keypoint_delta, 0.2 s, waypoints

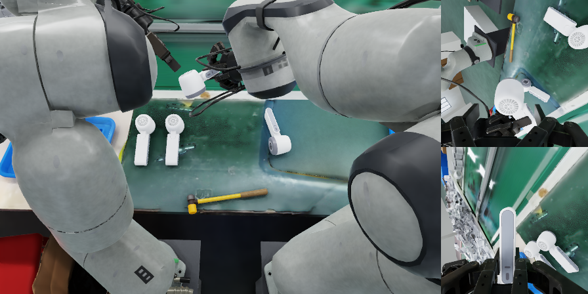R -41 649 573, -64 66 39, 42 73 -54, 22. L -122 599 546, 64 66 -41, -23 66 71, 85. Camera 907, -1 88 47, 100 2 0

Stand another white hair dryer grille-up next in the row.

R500500500510515489492484512 L502502498501497497498503503
